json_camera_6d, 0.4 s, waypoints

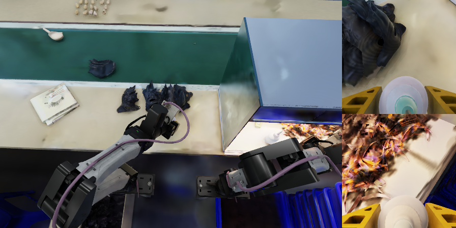R 563 128 736, 57 -10 82, 58 76 -31, 43. L -1 27 804, 44 -22 87, 81 52 -27, 41. Camera 810, 0 -44 -90
{"right": {"position": [0.563, 0.128, 0.736], "rotation": [0.586, -0.647, -0.488, 0.575, 0.756, -0.312], "gripper": 0.043}, "left": {"position": [-0.001, 0.027, 0.804], "rotation": [0.398, -0.822, -0.407, 0.807, 0.524, -0.271], "gripper": 0.041}}

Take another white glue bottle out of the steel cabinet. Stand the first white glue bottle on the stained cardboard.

{"right": {"position": [0.564, 0.123, 0.718], "rotation": [0.537, -0.663, -0.522, 0.585, 0.738, -0.336], "gripper": 0.041}, "left": {"position": [-0.006, 0.027, 0.800], "rotation": [0.392, -0.824, -0.410, 0.808, 0.521, -0.274], "gripper": 0.039}}
